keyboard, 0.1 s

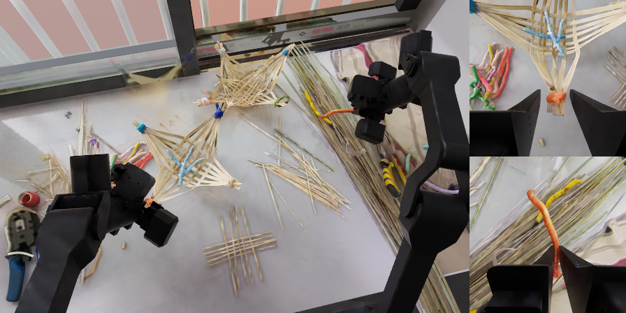R 303 687 417, -26 93 25, 28 -17 94, 4. L -180 657 179, 24 88 41, 85 1 -52, 35. Camera 753, 0 92 39, 100 0 0

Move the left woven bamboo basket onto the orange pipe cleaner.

R> x4 L> d3 f5 s3 x35
